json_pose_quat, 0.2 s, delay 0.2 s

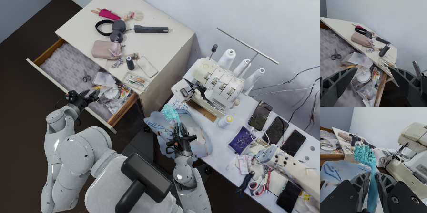R 315 35 98, 71 62 -34, 71 -59 40, 15. L 186 519 69, 86 22 -46, 45 -76 46, 78. Camera 94 -16 1044, 24 19 -95, 62 -78 0
{"right": {"position": [0.315, 0.035, 0.098], "rotation": [0.082, -0.684, -0.448, -0.571], "gripper": 0.015}, "left": {"position": [0.186, 0.519, 0.069], "rotation": [0.077, 0.786, 0.335, 0.513], "gripper": 0.078}}

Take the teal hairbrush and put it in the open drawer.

{"right": {"position": [0.315, 0.034, 0.098], "rotation": [0.081, -0.683, -0.447, -0.571], "gripper": 0.000}, "left": {"position": [0.367, 0.352, 0.157], "rotation": [0.168, 0.788, -0.025, 0.592], "gripper": 0.079}}
